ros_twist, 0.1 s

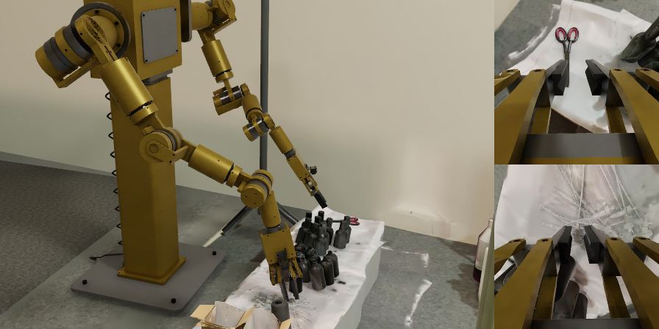R 561 -279 32, 21 12 -97, -85 -48 -24, 18. L 529 278 91, 53 14 -83, 30 -95 2, 26. Camera 926 -1684 966, -31 89 -34, 94 34 0

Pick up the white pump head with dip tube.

right_twist: {linear: {x: 0.003, y: -0.003, z: -0.017}, angular: {x: 0.00, y: 0.00, z: 0.00}}
right_gripper: {position: 0.018}
left_twist: {linear: {x: 0.019, y: -0.003, z: 0.011}, angular: {x: 0.00, y: -0.02, z: 0.00}}
left_gripper: {position: 0.027}
